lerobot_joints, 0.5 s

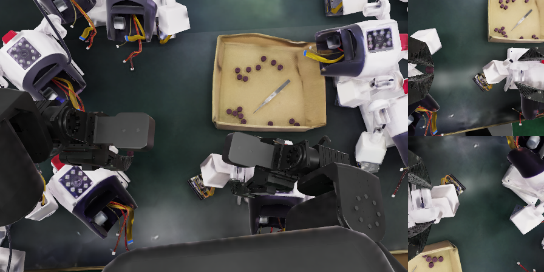R joints 14 -22 35 -131 54 57 71, 240 -56 146, 11 42 -90, 96 -27 -1, 55. L joints -52 64 -77 -145 11 66 -50, 269 145 234, -4 -27 -96, -99 11 0, 11. Camera 159 13 979, 18 -1 -98, -6 -100 0
{"right_j1.pos": 14.4, "right_j2.pos": -22.1, "right_j3.pos": 35.3, "right_j4.pos": -131.0, "right_j5.pos": 53.6, "right_j6.pos": 56.9, "right_j7.pos": 71.3, "right_grip.pos": 58, "left_j1.pos": -51.5, "left_j2.pos": 64.2, "left_j3.pos": -76.6, "left_j4.pos": -144.8, "left_j5.pos": 10.8, "left_j6.pos": 66.4, "left_j7.pos": -50.3, "left_grip.pos": 12}

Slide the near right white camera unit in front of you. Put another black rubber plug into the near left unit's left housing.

{"right_j1.pos": 13.9, "right_j2.pos": -22.4, "right_j3.pos": 35.5, "right_j4.pos": -132.2, "right_j5.pos": 54.4, "right_j6.pos": 57.8, "right_j7.pos": 72.6, "right_grip.pos": 78, "left_j1.pos": -50.2, "left_j2.pos": 80.3, "left_j3.pos": -76.2, "left_j4.pos": -148.4, "left_j5.pos": 10.8, "left_j6.pos": 53.0, "left_j7.pos": -50.9, "left_grip.pos": 6}
